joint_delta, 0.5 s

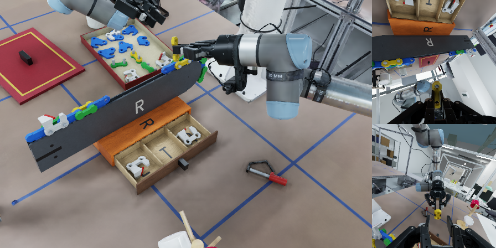R joints 48 -48 79 13 142 9, 434 -17 382, -22 93 -31, 90 31 31, 44. L joints -31 -109 -109 -166 -93 180, 423 65 336, 40 -86 -33, 90 29 32, 15. Camera 936 621 904, -47 -46 -75, -75 66 7

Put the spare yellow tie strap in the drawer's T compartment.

R506496505502506505544 L500500500500500500486
